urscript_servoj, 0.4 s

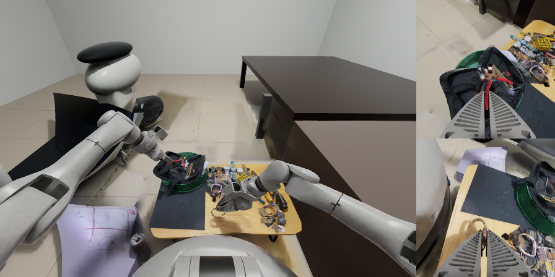R joints -29 -45 -46 -103 -10 -17 57, 459 -29 62, 14 55 -82, 95 14 26, 8. L joints 12 36 30 -81 0 59 -55, 659 213 149, 38 -35 -85, -70 -72 -1, 7. Base. Camera 39 26 738, 81 0 -58, 0 -100 1
servoj([-0.5010, -0.7874, -0.7987, -1.7948, -0.1751, -0.3030, 0.9894]) # right
rq_move(237) # right
servoj([0.2043, 0.6221, 0.5321, -1.4102, -0.0060, 1.0230, -0.9545]) # left
rq_move(240) # left
set_base([0.000, 0.000, 0.0000])

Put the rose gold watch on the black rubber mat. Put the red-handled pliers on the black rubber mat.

servoj([-0.4519, -0.5789, -0.8409, -1.7840, -0.2515, -0.6362, 0.9044]) # right
rq_move(255) # right
servoj([0.5899, 0.8101, 0.2727, -1.8194, -0.0935, 1.0309, -0.9480]) # left
rq_move(255) # left
set_base([0.000, 0.000, 0.0007])
